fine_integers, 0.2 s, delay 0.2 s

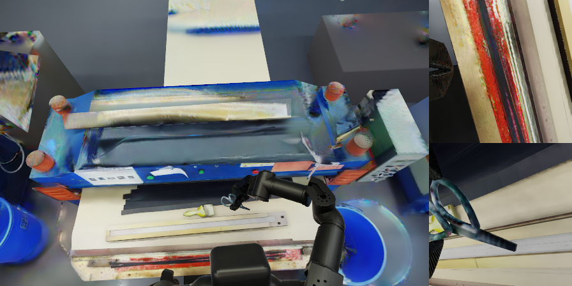R 417 -34 115, -10 44 -89, -96 18 20, 76. L 51 271 34, 37 -12 -92, -27 -96 1, 0. Camera 78 48 1450, 46 -1 -89, -5 -100 -1
41702,-3400,11490,-17936,22495,6214,7633,5147,27119,3357,29889,-4066,5945,0

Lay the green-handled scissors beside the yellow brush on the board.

40805,-2614,6407,-19940,21047,6770,5860,4774,28078,1033,30091,-3754,5921,0
